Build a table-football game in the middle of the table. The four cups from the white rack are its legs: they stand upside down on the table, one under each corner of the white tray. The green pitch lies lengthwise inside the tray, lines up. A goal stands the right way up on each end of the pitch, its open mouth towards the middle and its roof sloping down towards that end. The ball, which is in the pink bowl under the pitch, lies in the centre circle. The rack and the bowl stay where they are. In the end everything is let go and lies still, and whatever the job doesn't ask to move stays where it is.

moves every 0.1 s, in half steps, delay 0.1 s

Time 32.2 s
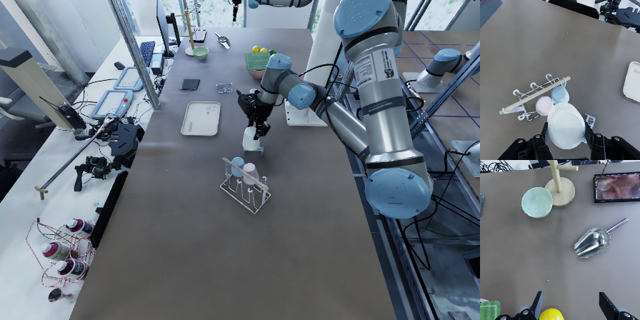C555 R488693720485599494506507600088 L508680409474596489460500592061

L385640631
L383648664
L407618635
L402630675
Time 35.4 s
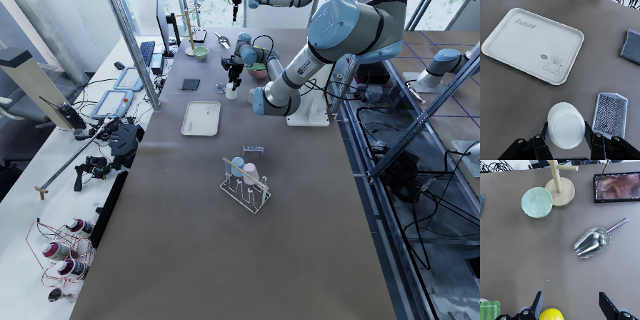C555 R488693720485599494506507600088 L484725555473596491460498592061

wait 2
L498512499
L498524499
L498536499
L500534500
L501538498
L501542498
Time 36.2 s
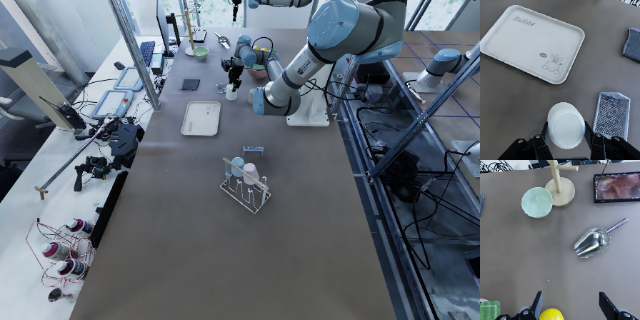C555 R488693720485599494506507600088 L484729555473596491460498592061

L501546498
L500540496
L500534496
L500528496
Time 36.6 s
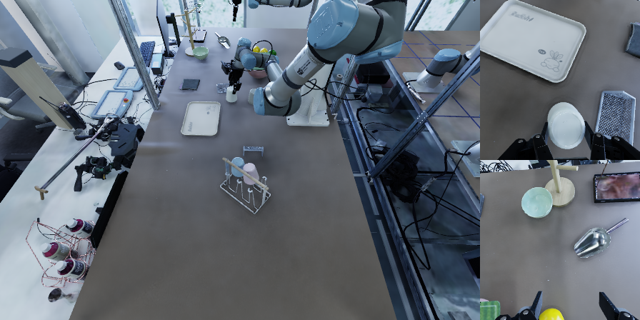C555 R488693720485599494506507600088 L484733556473596491460497592061

L500522496
L499518497
L499514497500500500527
L499510497500500500527
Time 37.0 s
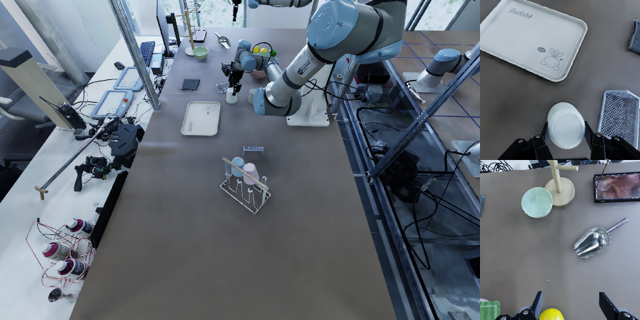C555 R488693720485599494506507600088 L484736555473596491460498592061

L501506498500500500527
L501504498500500500527
L502504496500500500527
L501504498500500500514
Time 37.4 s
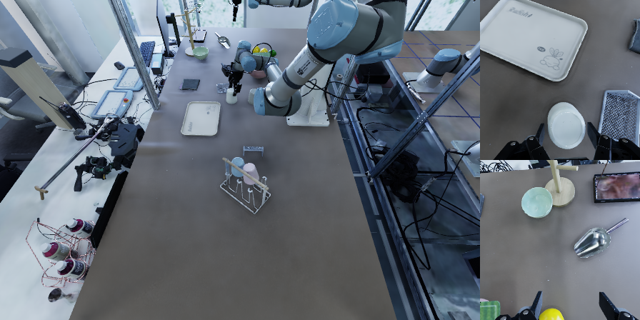C555 R488693720485599494506507600088 L484736555473596491460497592087

L501502498
L501502498
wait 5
L502488501
L505476503
L514450504
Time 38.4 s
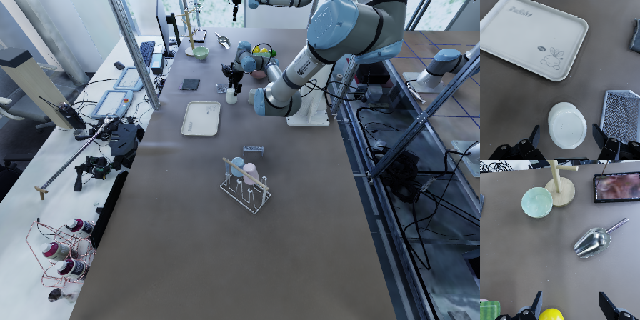C555 R488693720485599494506507600088 L485736555473596491460497592088

L519428507
L519402489
L516382475
L516374448
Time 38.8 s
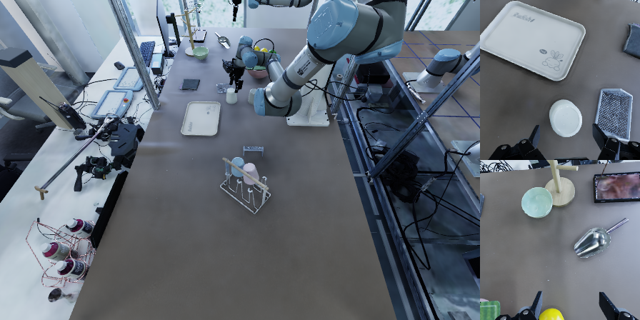C555 R488693720485599494506507600088 L487728556473596491461497592088

L512372424
L512378404
L514384391
L515390383
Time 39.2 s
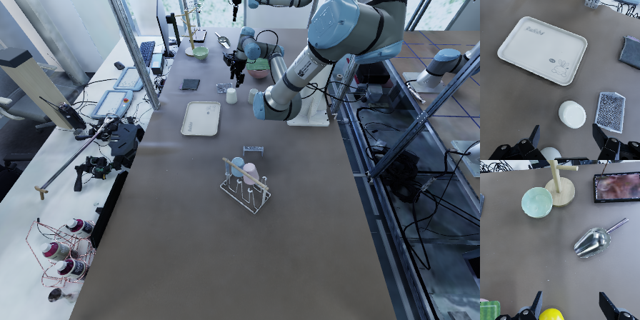C555 R488693720485599494506507600088 L489712547473596491461497592088

L516394377
L516398373
L517402371
L518406369
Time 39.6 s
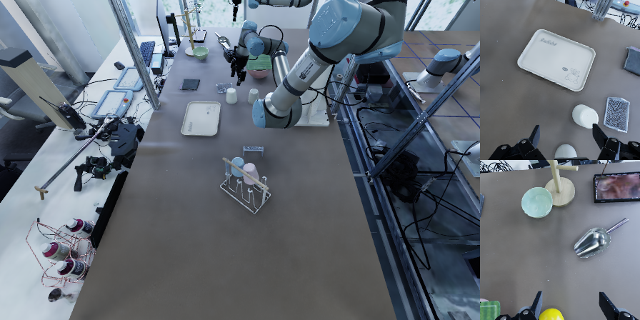C555 R488693720485599494506507600088 L491701534473596491461497592088

L519408367
L513430398
L509452429
L504472458
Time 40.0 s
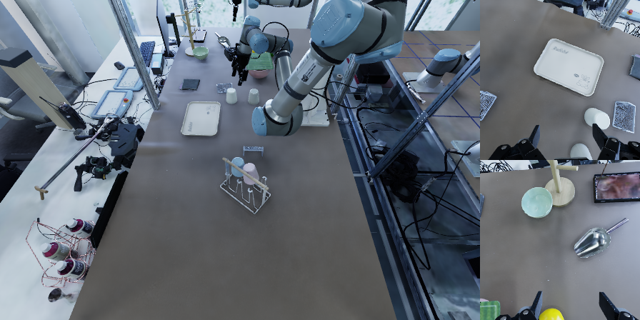C555 R488693720485599494506507600088 L493689518473596491461497592088

L501486478
L498494490
hold
L497502505
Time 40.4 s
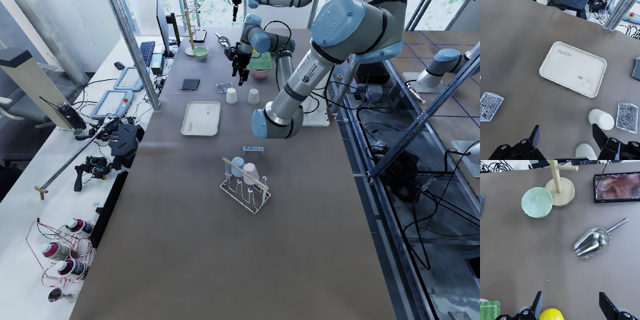C555 R488693720485599494506507600088 L494687515473596491460497592088

L498504508
L498506508
L498504508
L499502506
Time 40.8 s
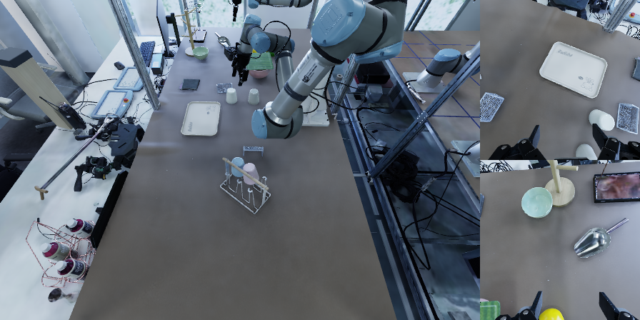C555 R488693720485599494506507600088 L493688515473596491460498592088

L500500504
hold
hold
hold
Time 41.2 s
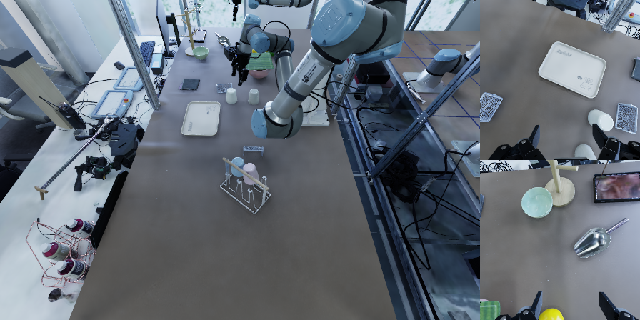C555 R488693720485599494506507600088 L493688516473596491460497592088

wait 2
L501504489
L494518466499500497500
L487540430497502496500
L478562383495504496500
L470578333494506495500
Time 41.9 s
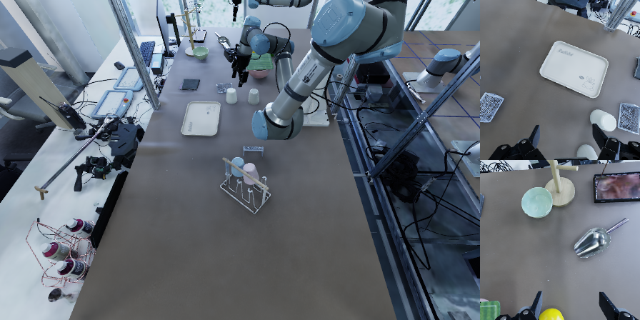C555 R488693720485599494506507600088 L493690512474596491461498592088

L469590284493508492500
L475594240491510491500
L481572287493508492500
L492566264493508492500
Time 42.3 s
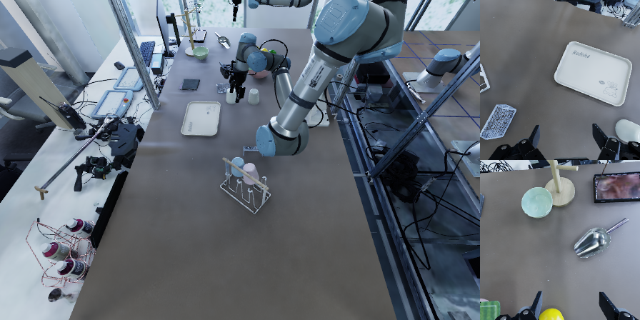C555 R488693720485599494506507600088 L489701486477597489464502593088

L505556241494508490500
L508540291494506493500
L521532260495508491500
L537520243495508491500
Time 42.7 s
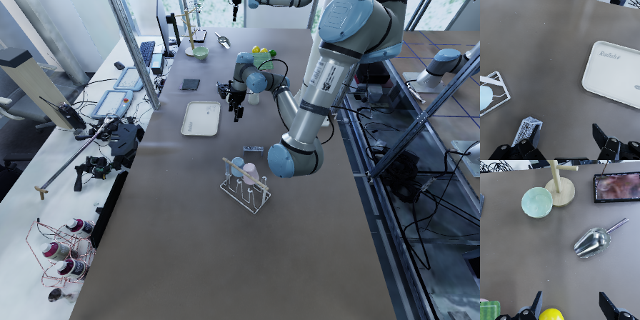C555 R488693720485599494506507600088 L490708458480597487467506594088

L534512293497508492500
L550502273495508491500
L566490268496508489500
L581478258496508489500
